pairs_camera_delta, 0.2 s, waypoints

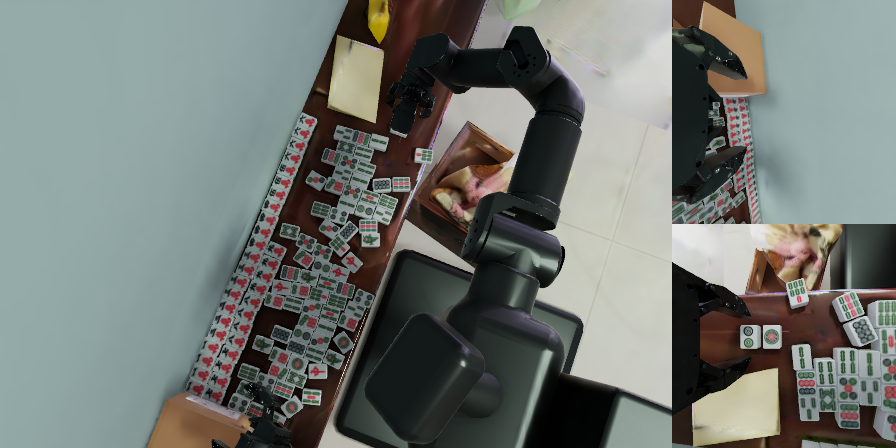R 187 -301 1526, 0 15 99, -93 -35 5, 45. L -226 371 1178, -72 -31 62, 49 -86 13, 82. Camera 1489, 0 -15 -99

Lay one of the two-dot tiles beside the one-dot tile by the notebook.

R: position x=+1 y=+3 z=+3 rotation rx=-0.2 ry=+0.1 rz=-0.1 grip=+9
